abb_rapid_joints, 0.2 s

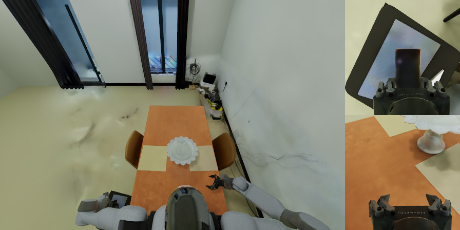R joints 24 -3 -98 121 46 -14 -25, 320 -242 112, 32 55 -77, 87 -50 0, 84. L joints 52 -23 58 -51 -109 23 9, 168 615 -234, 1 -2 -100, 37 -93 2, 56. Camera -54 36 1300, 70 2 -72, 2 -100 -1
T_ROB_R: MoveAbsJ [23.9,-3.2,-98.1,120.5,45.6,-14.2,-24.6], vmax, fine, tool0;
T_ROB_R: g_MoveTo 83.9;
T_ROB_L: MoveAbsJ [51.6,-22.9,57.9,-51.5,-109.4,23.1,8.9], vmax, fine, tool0;
T_ROB_L: g_MoveTo 56.1;

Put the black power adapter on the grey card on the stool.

T_ROB_L: MoveAbsJ [52.4,-29.5,59.1,-39.2,-106.9,23.1,14.5], vmax, fine, tool0;
T_ROB_L: g_MoveTo 15.8;
